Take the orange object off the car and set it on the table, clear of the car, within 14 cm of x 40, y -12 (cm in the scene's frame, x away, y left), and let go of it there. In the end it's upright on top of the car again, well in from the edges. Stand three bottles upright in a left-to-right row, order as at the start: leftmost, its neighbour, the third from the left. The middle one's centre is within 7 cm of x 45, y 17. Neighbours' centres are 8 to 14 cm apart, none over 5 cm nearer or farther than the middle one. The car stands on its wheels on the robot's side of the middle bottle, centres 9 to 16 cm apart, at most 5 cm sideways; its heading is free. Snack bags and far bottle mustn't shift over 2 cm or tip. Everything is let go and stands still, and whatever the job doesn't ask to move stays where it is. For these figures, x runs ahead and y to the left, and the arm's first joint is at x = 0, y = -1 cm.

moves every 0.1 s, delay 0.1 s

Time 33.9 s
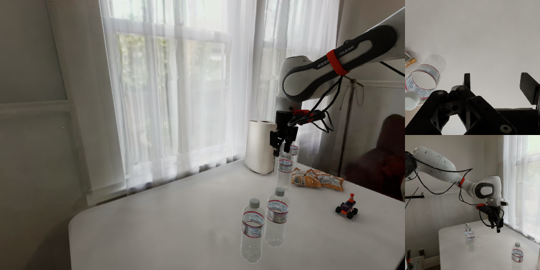C517 R572581433499600503418501443064e634480334

R519501535497497499500
R520502537497497499500
R520502539497497499500
R522502542497498499500
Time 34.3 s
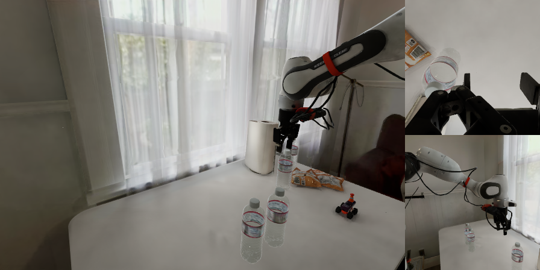C517 R578581442499600503418501443064e633481338

R518502535497498499500
R517503533497498499500
R515504530497497499500
R514503528497497499500
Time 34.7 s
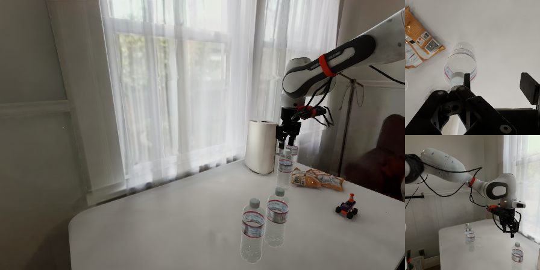C517 R584581452499600502418501443064e632484344

R514503526497497499500
R512503523498498499500
R510503519498498499500
R508505516498498499500
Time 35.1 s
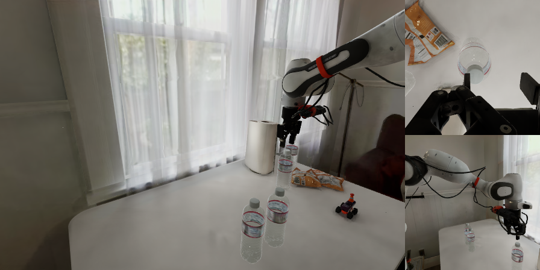C517 R587581457499600503418501443064e632486347

R507506513497497499500
R507508512497497499500
R507509512497497499500
R508509512497498499500
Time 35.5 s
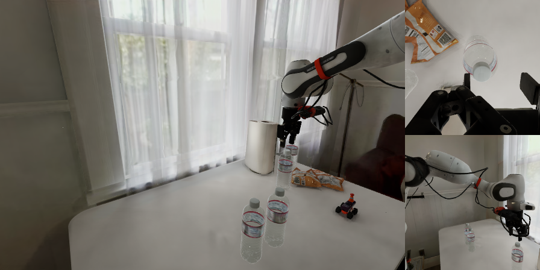C517 R588583459500600502418501442064e632487349

R507507510498498499500
R505505509498498499500
R504503507498498500500
R504501507498497500500
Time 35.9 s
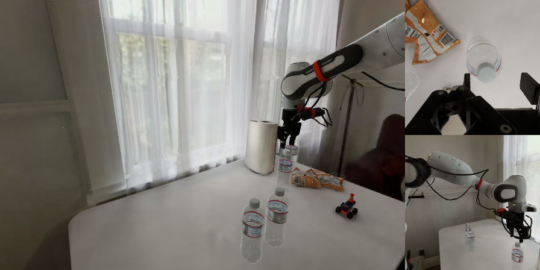C517 R589584460500600502418501443064e631488350

R504501507498497500500
R504502507498498499500
R504502506498498499500
R504502506498498499500
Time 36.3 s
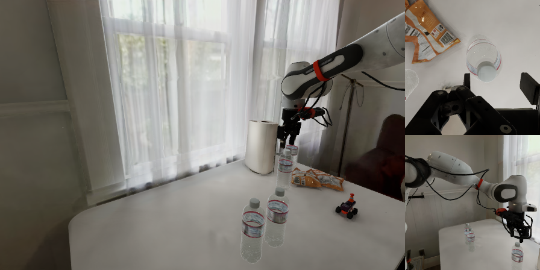C517 R588584460500600502418501442064e631488351

R504502506498498499500
R504502506498498499500
R504503505498498499500
R504503505
R503502504
R502501502
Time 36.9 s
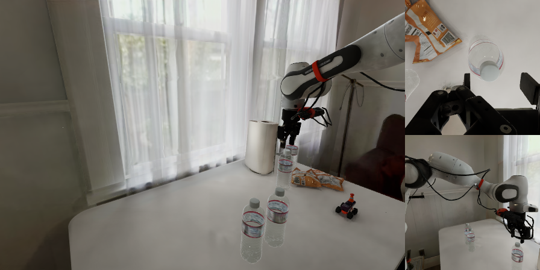C517 R589584461500600501419501442064e631489352

R501500501
hold
hold
hold
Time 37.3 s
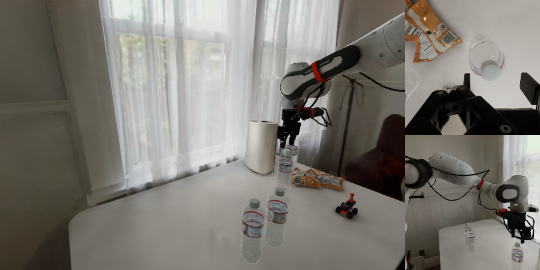C517 R589584462500600501419501442064e631489352

hold
hold
hold
hold
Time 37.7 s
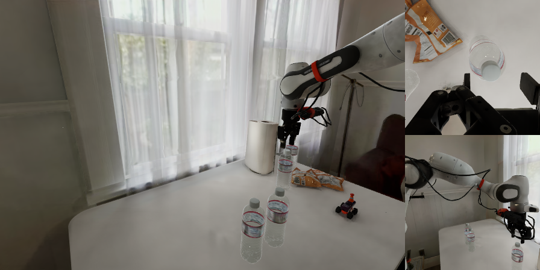C517 R589584462500600500419501441064e631490352

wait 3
R501509501
R501519501
R501526501
R501530502
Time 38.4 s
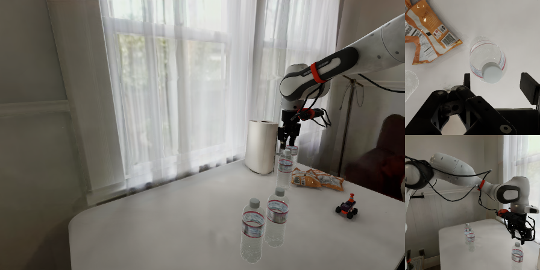C517 R590587462501600499419500441064e630491354

R500523502502500501460
R500514501502500501460
R500506499502500501460
R500501499502500501460
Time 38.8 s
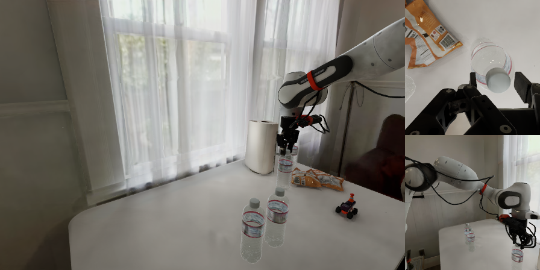C517 R590593462501600498419500441042e630492356

R500500499502500501460
R500500499502500501468
R500501498502500501473
R500501498502500501473
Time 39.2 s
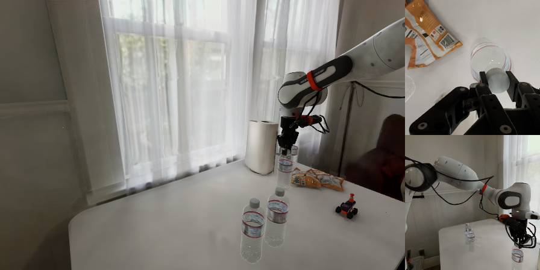C517 R590593463501600498419500441027e630492356

R500501498502500501473
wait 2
R500501498
R501501497
R501491497
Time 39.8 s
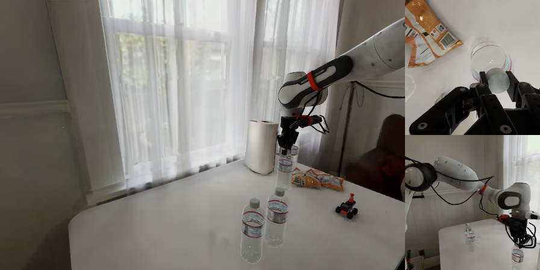C517 R590593463501600499419500441027e630492356

R501481497
R500471498
R500461498
R501463497
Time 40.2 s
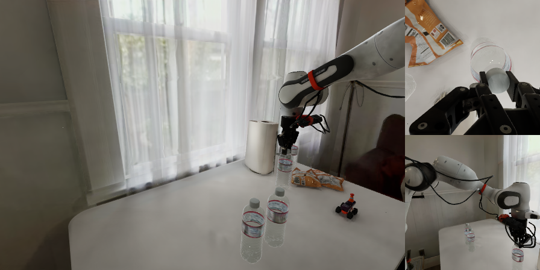C517 R590591463500600500419500441027e630491355

R501469497
R501477498
R500483498
R500485498
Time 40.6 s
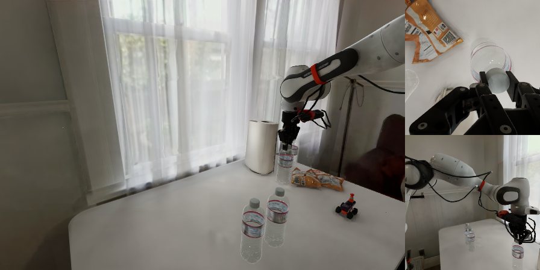C517 R590587463500600501419500441027e631490353

R500485499
R500485499
R500485499
R497486484
R493486470
R489488456
R487489446
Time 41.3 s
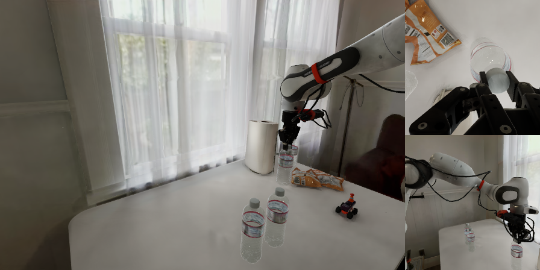C517 R589586458500600499420499440027e631488350

R487491442
R491491454
R493492455503502499490
R493493455503502499490
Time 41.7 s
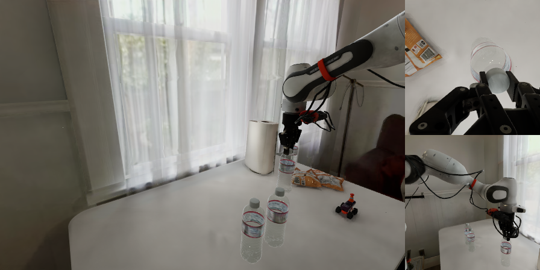C517 R584586444500600497420498440027e633483342

R492493452503502499490
R494493460503502499490
R494492458504502499490
R494492457504502499490
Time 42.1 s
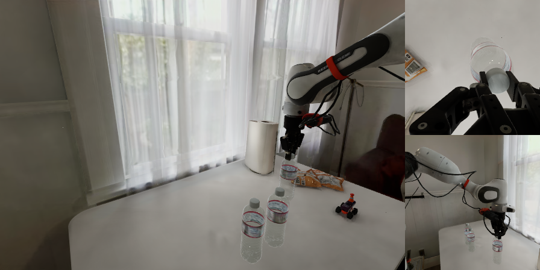C517 R581586432499600497420498440027e635480335

R493492453504502499490
R494492461504502499490
R494493460504501499490
R493494459504502499490
